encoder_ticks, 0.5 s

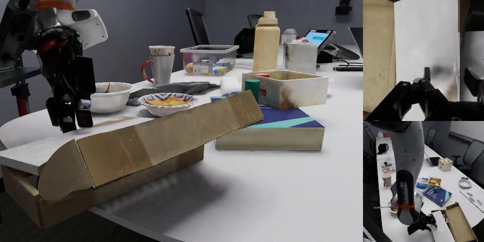R joints -13 32 -3 -147 -133 137 73, 364 -205 55, 30 -64 -71, -58 47 -67, 51. Camera 505 -665 210, 4 95 -30, 100 -4 0
1904,2413,2017,375,538,3610,2879,51

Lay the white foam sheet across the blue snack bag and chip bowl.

1906,2397,2012,375,533,3578,2892,50
